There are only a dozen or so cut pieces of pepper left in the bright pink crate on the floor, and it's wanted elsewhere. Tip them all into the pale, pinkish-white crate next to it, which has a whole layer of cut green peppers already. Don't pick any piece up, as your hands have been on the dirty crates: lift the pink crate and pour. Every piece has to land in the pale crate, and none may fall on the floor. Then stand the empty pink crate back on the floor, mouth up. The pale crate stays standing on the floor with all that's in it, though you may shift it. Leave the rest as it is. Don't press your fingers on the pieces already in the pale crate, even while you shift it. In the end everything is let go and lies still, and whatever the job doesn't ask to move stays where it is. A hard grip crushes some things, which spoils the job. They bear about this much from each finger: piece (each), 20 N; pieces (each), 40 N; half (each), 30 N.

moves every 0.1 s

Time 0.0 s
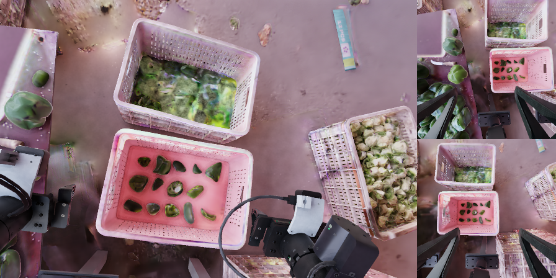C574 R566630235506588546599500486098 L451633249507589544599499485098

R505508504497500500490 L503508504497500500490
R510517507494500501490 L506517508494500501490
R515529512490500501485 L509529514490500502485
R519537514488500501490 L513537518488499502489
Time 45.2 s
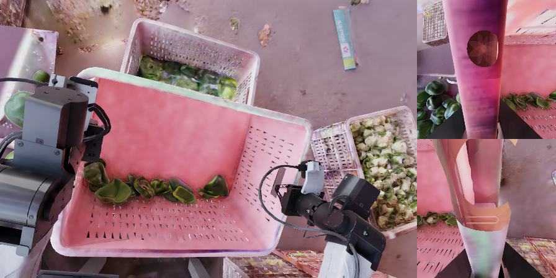C574 R583656250482591538597522493015 L464625279488582556598519492015

R504446557530501496490 L495426515531499498490
R504449552529502496490 L496432514529499498490
R504447554530502496490 L495430515530500498490
R504442556531503496490 L495427516532500498490
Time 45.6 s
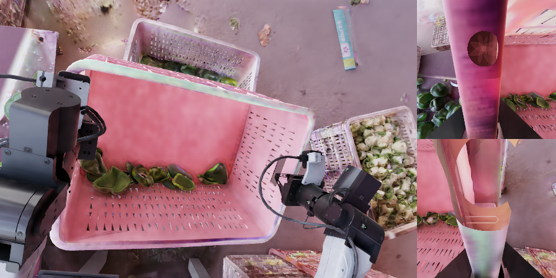C574 R581653257480587546597524497015 L462619280486577563598521496015

R505444551529503496490 L497432515530501497490
R505438557532503496490 L496426517532500498490
R506441547529504497490 L498431514530501498490
R505437552531504497490 L497427515531501498490
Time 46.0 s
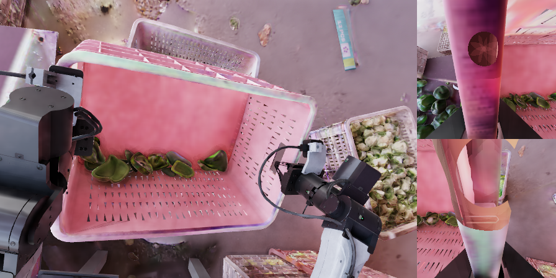C574 R581651265479583552597524501015 L461615282484571568598522500015

R506439545528504497490 L498432513529502498490
R505435553531504497490 L497427516532502498490
R506436546529505497490 L498430514530502498490
R506438540528505497490 L498432512528503498490
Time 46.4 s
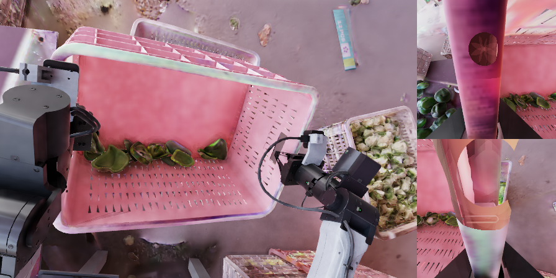C574 R580650271478579557597524504015 L460612285483567572598522503015

R506435543529505497490 L498429513530503498490
R506436539528506497490 L499432512528503498490
R506437537527506497490 L499433511528503498490
R506433541529506498490 L499429513530503498490
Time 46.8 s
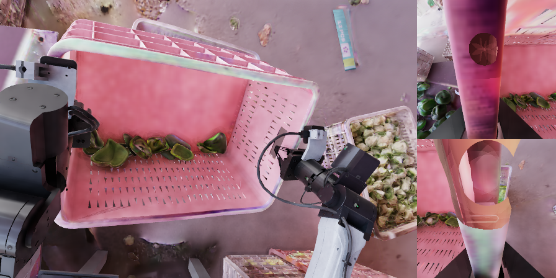C574 R580649275478577559597524505015 L460610286482565574597522504015

R507434538528505498490 L499431511529503498490
R507435536527505498490 L499432510528503498490
R506433538528506498490 L499430511529503498490
R506434534527506498490 L499431510528504498490
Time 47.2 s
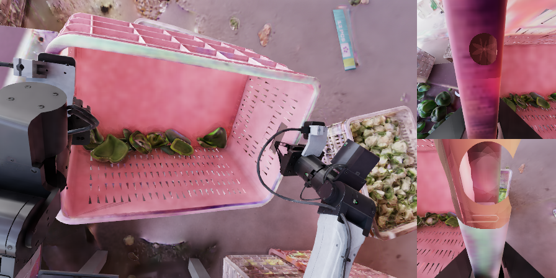C574 R580648278477575562597524506015 L460609287481562576597522506015

R507434533527506498490 L499432509528504498490
R507435530526506498490 L499433508527504498490
R507433534527506498490 L499431510528504498490
R507433533527506498490 L500432510528504498490
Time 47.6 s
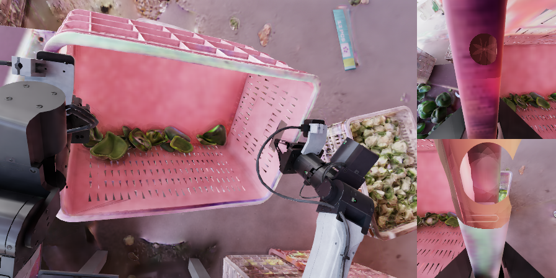C574 R579648279477574563597524507015 L460608288481561577597522506015

R507434533527506498490 L500432509528504498490
R508434530526506498490 L500433508527504498490
R508433533527506498490 L500432510528504498490
R507434532526506498490 L500433509527504498490
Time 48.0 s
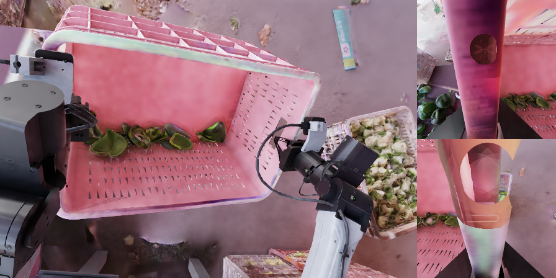C574 R579648281477573564597524507015 L459607288481560578597523507015

R508434531526506498490 L500433509527504498490
R508434528526506498490 L500434508527504498490
R508433531527506498490 L501432510528504498490
R508433531527506498490 L500432509527504498490
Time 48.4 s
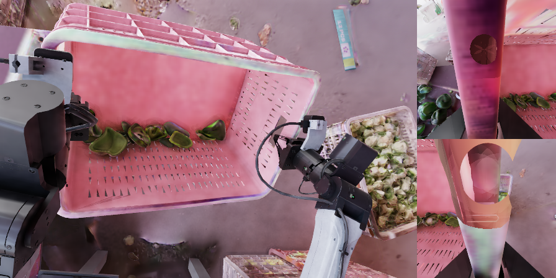C574 R579647282476573564597525508015 L459607289480559578597523507015

R508433530526506498490 L500433509527504498490
R509434528526506498490 L500434508527504498490
R509433527526507498490 L501434508527505498490
R509433527526507498490 L501434508526505498490
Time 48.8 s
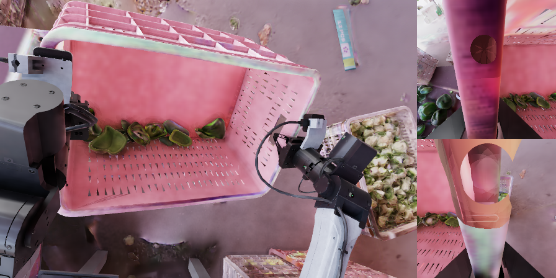C574 R579647283476572565597525508015 L459606289480558579597523508015

R509433526525507498490 L501435508526505498490
R509435528525506498490 L502435508526505498490
R508440528524506499490 L503439509525505499490
R508451526521506499490 L504448511522504499490
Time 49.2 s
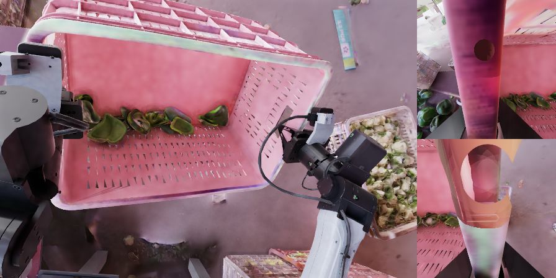C574 R578639287477565572597523511015 L459598289481550584597522510015

R508461523518506500490 L505457513519504500490
R509466522516506500490 L505463514517504500490
R509467521515506500490 L505464514516504500490
R509468520515506500490 L504465513516504500490
